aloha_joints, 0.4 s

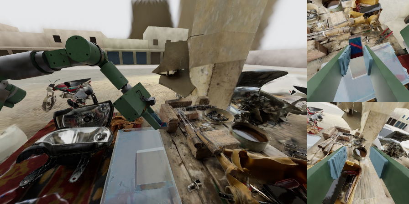R joints 144 21 -47 -127 124 97 33, 261 -469 311, 93 3 -37, 13 -95 27, 45. L joints -34 74 -5 -97 -135 61 16, 427 -16 212, -11 -63 -76, -99 17 0, 26. Torso joints 466. Base. Camera 132 -3 430, 91 0 -42, 0 -100 0
[-0.591, 1.287, -0.092, -1.693, -2.363, 1.061, 0.287, 0.30, 2.507, 0.366, -0.812, -2.211, 2.165, 1.696, 0.568, 0.52, 0.466, 0.000, 0.000, 0.000]

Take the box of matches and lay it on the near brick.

[-0.592, 1.286, -0.092, -1.693, -2.363, 1.061, 0.286, 0.23, 2.507, 0.366, -0.812, -2.211, 2.165, 1.696, 0.568, 0.51, 0.466, 0.020, 0.001, 0.000]
